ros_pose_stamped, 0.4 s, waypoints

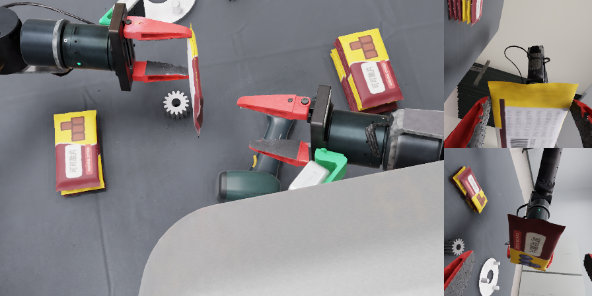R 331 -24 245, 42 87 -24, 27 13 95, 87. L 450 43 214, -28 -96 -1, 28 -9 96, 65. Camera 156 57 785, 27 -6 -96, -22 -98 0
right_pose: {position: {x: 0.3310, y: -0.0242, z: 0.2454}, orientation: {x: 0.247, y: 0.748, z: 0.611, w: 0.080}}
right_gripper: {position: 0.0872}
left_pose: {position: {x: 0.4503, y: 0.0426, z: 0.2144}, orientation: {x: 0.710, y: 0.005, z: -0.202, w: 0.674}}
left_gripper: {position: 0.0655}

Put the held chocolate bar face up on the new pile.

right_pose: {position: {x: 0.3481, y: 0.0067, z: 0.2343}, orientation: {x: 0.253, y: 0.744, z: 0.613, w: 0.081}}
right_gripper: {position: 0.0882}
left_pose: {position: {x: 0.4325, y: 0.0155, z: 0.2046}, orientation: {x: 0.622, y: -0.065, z: -0.238, w: 0.744}}
left_gripper: {position: 0.0247}
